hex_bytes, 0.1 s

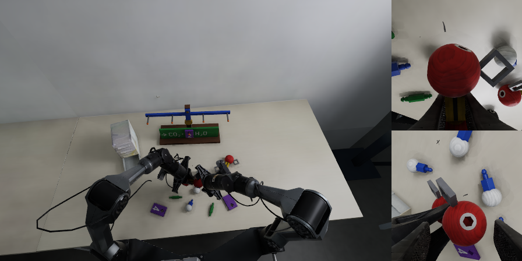R -6 869 318, -51 81 29, 54 57 -62, 63. L -51 897 337, 49 87 -11, 32 -7 94, 19. Camera 983, -2 83 56, 100 3 0

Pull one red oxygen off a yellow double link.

7FE8038278008008005E4800800800800800800FFF
